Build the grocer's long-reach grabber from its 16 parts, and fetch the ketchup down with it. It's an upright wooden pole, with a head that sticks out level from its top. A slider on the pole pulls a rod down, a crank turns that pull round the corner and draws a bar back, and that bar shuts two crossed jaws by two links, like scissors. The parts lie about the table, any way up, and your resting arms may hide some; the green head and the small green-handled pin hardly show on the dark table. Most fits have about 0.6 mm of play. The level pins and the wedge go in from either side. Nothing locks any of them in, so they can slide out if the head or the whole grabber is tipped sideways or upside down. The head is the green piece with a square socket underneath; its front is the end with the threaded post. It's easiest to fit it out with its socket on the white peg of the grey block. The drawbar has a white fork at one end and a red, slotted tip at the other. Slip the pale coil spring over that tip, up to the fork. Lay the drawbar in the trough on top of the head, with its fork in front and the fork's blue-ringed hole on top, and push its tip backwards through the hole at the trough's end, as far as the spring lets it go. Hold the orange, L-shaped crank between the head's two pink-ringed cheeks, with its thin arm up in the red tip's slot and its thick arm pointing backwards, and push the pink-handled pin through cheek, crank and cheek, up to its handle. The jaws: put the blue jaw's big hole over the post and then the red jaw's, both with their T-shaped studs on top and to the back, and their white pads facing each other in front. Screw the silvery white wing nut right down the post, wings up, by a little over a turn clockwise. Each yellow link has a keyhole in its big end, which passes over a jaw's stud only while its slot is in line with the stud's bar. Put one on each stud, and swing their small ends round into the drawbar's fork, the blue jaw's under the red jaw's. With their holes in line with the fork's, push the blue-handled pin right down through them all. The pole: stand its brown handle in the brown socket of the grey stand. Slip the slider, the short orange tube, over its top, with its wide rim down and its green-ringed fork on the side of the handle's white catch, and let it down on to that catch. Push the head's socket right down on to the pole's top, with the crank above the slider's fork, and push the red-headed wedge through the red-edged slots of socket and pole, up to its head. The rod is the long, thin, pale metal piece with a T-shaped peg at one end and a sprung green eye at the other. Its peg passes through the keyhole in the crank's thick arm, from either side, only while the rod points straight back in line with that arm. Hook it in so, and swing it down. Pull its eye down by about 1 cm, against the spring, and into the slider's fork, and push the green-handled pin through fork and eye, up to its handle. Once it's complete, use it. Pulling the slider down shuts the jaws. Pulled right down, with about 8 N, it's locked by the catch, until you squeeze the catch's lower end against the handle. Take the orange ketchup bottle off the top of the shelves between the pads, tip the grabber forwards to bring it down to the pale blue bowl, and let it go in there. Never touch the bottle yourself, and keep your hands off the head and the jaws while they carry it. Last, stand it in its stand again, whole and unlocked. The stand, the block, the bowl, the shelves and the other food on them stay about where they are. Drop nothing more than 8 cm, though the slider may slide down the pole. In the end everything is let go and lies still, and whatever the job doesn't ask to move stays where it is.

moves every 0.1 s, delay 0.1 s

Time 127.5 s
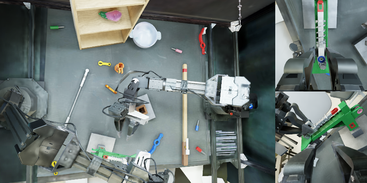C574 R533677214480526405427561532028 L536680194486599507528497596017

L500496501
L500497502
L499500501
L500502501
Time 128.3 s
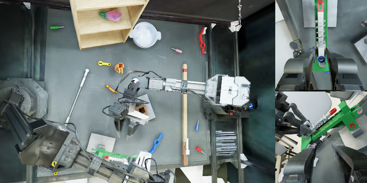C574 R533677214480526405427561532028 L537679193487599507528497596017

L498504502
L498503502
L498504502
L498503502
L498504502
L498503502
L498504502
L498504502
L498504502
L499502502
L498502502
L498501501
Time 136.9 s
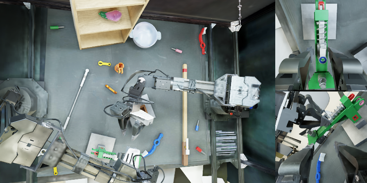C574 R538672217481534408440570539036 L527682197486599508528496596027

R518480524508511484500 L501483500
R519482523508512485500 L503474499
R519483524508513486500 L504470505498501499504
R520485524508514485500 L504470511497502499500
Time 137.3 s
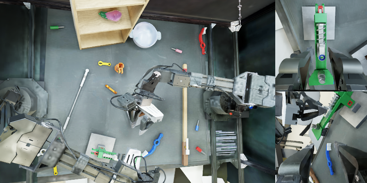C574 R543665223478546414458575551036 L527678197485599509528496596027

R521485525508516485500 L506477527495503498500
R522486527508517484500 L509483542493504498500
R525487532508522482500 L507491558493504498500
R527490537508527480500 L503495566492505497500
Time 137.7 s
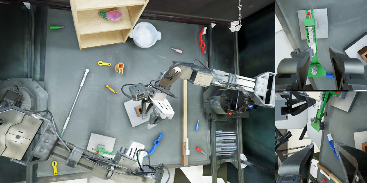C574 R552658232472560425488576564036 L527669206488599504534501594030

R527495543507532479500 L498501570492506496500
R526500547505536479500 L496504571492506495500
R525507551503539479500 L496513569493506494500
R524512553501541479500 L496520567493506493500
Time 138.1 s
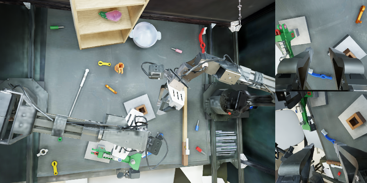C574 R562655245463573442534568564036 L526668230494600495543507590030

R523517553499542480500 L497530565495506493500
R522520553498543481500 L498536564496505493500
R522524552496543482500 L499540560497505492500
R523527553495543483500 L499543559498504492500
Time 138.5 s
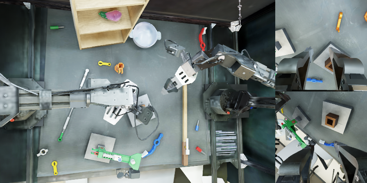C574 R569658262457582462577556532036 L525677252504599490552506585030

R524530553494543485500 L496544557499503492500
R525532552493544485500 L492544557500503493500
R526535551492544486500 L490538547501502495500
R528537550491544487500 L490533537501501497500
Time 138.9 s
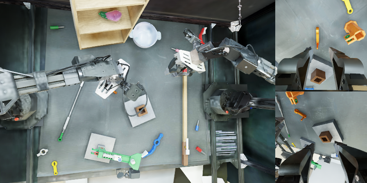C574 R577666279456587478589540480036 L523689272515598491558499581030

R532538548491544488500 L493524520
R534540547490544488500 L495516509
R537540544490544489500 L497513502498499502500
R540541542490545490500 L498511501498499502500
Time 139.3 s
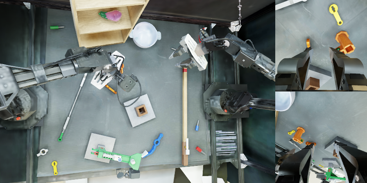C574 R585675292458590490572526436036 L521693279518598492559495581030

R543542538490545490500 L498511501
R545542535490545491500 L497511501498499503500
R548541531490544492500 L497510501498499503500
R550540527490544492500 L497510501498499503500
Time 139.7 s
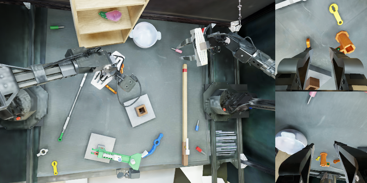C574 R598686306464593501527511404036 L522693279518598492559495581030

R543535521491536493500 L497510502
R536529514493528494500 L498510502
R522521507496515496500 L498510502
R513515502497506497500 L498509502
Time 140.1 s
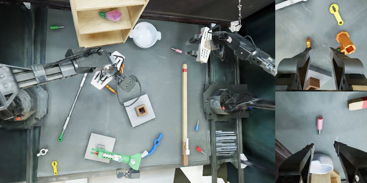C574 R612695315471595508479501402036 L521694279518598492559496581030

R508512499497502497500 L498510502
R506512499497501497500 L498509502
R506512499497501497500 L498510502
R506511500498501497500 L498510502
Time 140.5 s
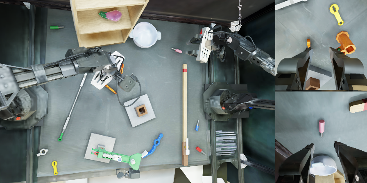C574 R613696315471595508476501403036 L521694279518598492559496581030

R506511500498501497500 L498510501
R506511499498501497500 L498510502
R506510499498501498500 L498510502
R505510499498500498500 L498509502
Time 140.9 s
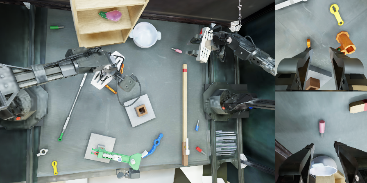C574 R613696315472596508475501403036 L521694279518598492559496581030

R505510499498500498500 L498510502
R506510500498500497500 L498510502
R506510500498501497500 L498510502
R505509500498501498500 L498510502
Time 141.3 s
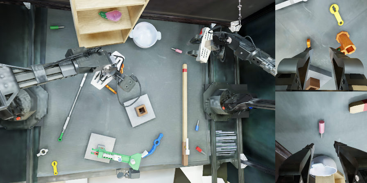C574 R613696315472596508476501403036 L521694279518598492559496581030

R505510499498501498500 L498510502
R505510500498500498500 L499507502
R506509500498500497500 L499504501
R506510499498500497500
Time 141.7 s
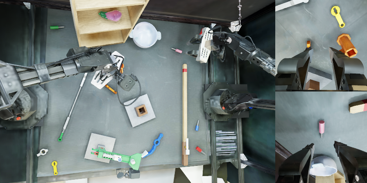C574 R613696315472596508475501403036 L521696279516598491558498581030

R505510500498501497500
R505510499498501498500
R509513501497502497500
R512517502496503496500
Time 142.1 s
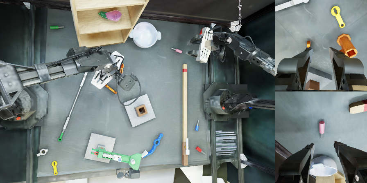C574 R613696315472596508475501403036 L521696279516598491558498581030

R511516503496503497500
R509513501497502497500
R506511500497501497500
R506511500497500497500
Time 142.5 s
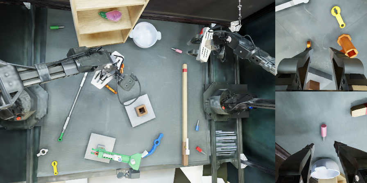C574 R615698316473596507473500404036 L521696279516598491558498581030

R502507497499499498500
R497501497500498499500
R498502497
R500505497
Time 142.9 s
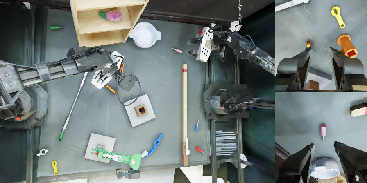C574 R615697316473596507474500404036 L521696279516598491558498581030

R501506499
R501505499
R502506499
R502506499
R502506499
R502506499
R502507499
R501506500
R502507499
R502507499
R502507499
R502506499
R502507499
R501506500
R501506499
R502506499
R501506499
R500513500 L500505492
R499521500499501498500 L499510483
R497529500 L498520474
